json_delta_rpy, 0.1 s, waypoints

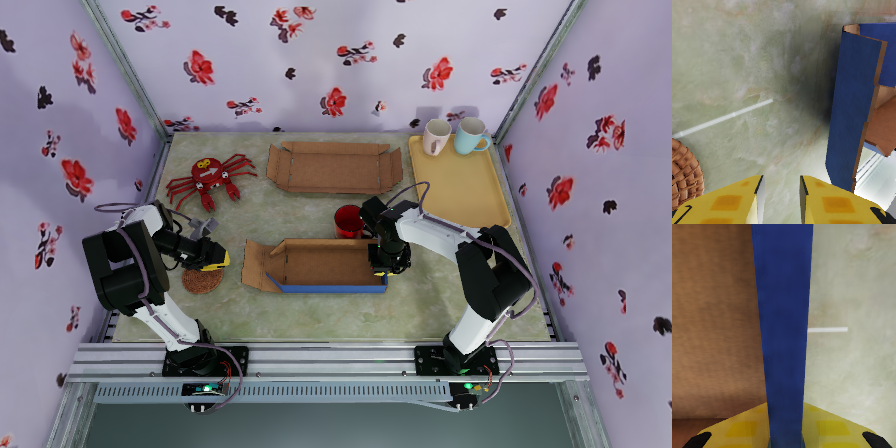R 219 -140 42, -8 1 -100, 0 -100 -1, 8. L 235 284 62, -1 -70 -72, -1 -72 70, 18. Camera -174 2 949, 51 -1 -86, -1 -100 1

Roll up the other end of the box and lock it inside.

{"right": {"position": {"x": 7.4, "y": 0.2, "z": -7.5}, "rotation": {"roll": -0.5, "pitch": -2.2, "yaw": 0.1}, "grip": 0.00}, "left": {"position": {"x": 0.0, "y": 2.0, "z": -18.0}, "rotation": {"roll": -0.6, "pitch": 0.0, "yaw": 0.4}}}
